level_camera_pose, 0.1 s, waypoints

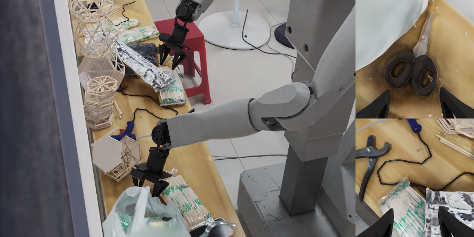R -39 1062 1627, -35 77 -53, -83 1 56, 51. L -102 1190 1067, -30 85 -44, -84 -1 55, 58. Base. Head 0 57. Camera 1215, 0 63 77, 100 0 0
R490766657465577447417501556051 L474797517470585456416499555058 B500500500 E500500

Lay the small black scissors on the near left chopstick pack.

R490766657466577447417501555052 L474799516469584456416498554058
